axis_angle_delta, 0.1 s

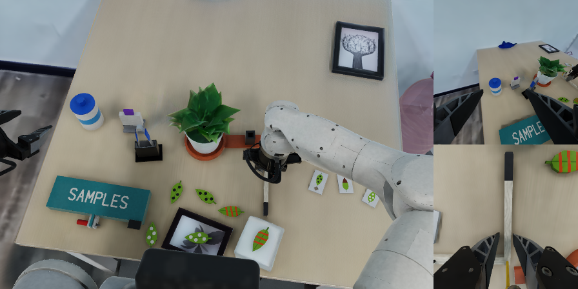R 431 -114 18, 0 0 -100, -6 100 0, 24. L 356 415 285, 77 -29 -57, -34 -94 1, 80. Camera 20 -25 988, 43 6 -90, 13 -99 0

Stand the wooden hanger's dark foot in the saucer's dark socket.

right position: 0.1 0.3 0.0; rotation: -0.04 1.00 0.00 5.6; gripper: 2.4
